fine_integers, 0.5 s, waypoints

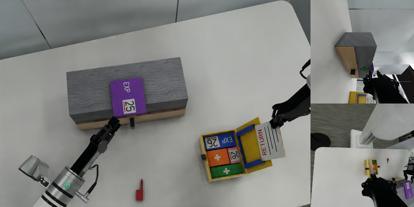R 312 -269 181, -18 35 -92, 4 93 35, 3. L 400 84 130, 67 -74 0, 0 0 100, 26. Camera 164 37 900, 33 -7 -94, -22 -98 0
31153,-26915,18106,-108,-29073,-5357,257,39985,8442,12967,14924,5763,5678,2567

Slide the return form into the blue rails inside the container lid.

31241,-26698,17244,-198,-29089,-5304,0,39988,8441,12969,14928,5754,5667,2600
